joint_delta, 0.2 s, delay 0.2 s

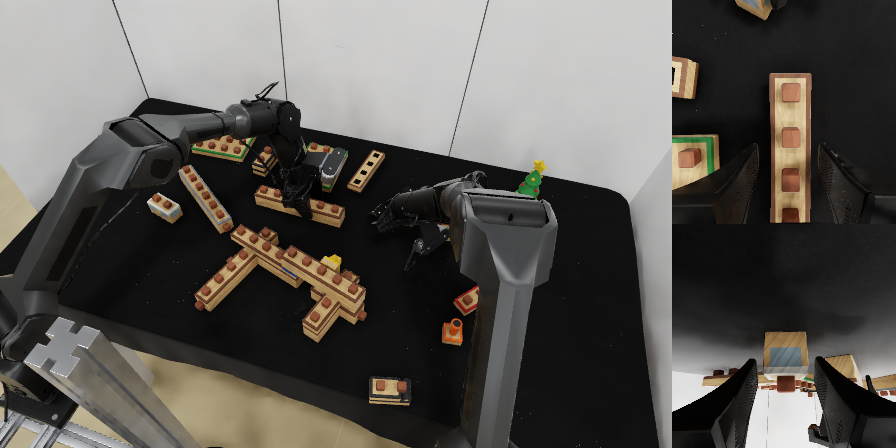R joints 14 133 -82 70 31 74, 474 -87 31, 34 59 -73, -87 50 0, 47. L joints -25 141 -116 -14 62 73, 450 58 31, -1 -26 -97, -100 1 0, 50. Camera -133 -193 736, 60 20 -77, 32 -95 0

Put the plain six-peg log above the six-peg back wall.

R500500500500500500501 L497504503499493504450
